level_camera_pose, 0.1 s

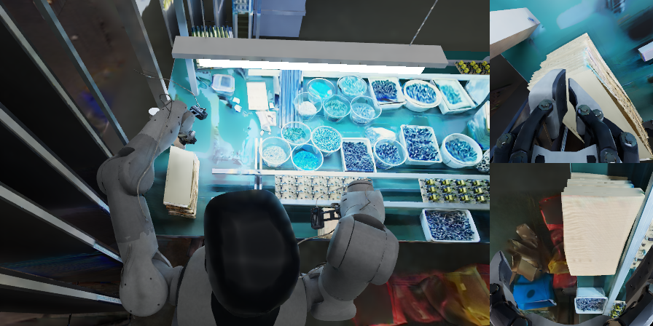R 357 1028 326, 0 100 0, 7 0 100, 126. L -218 1007 677, 0 97 23, 82 13 -56, 0. Camera 1198, 1 87 50, 100 -2 0
R589757331500600500507500600126 L446752419500597523582513444000

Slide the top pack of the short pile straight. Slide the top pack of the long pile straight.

L448750416500598521582512444041
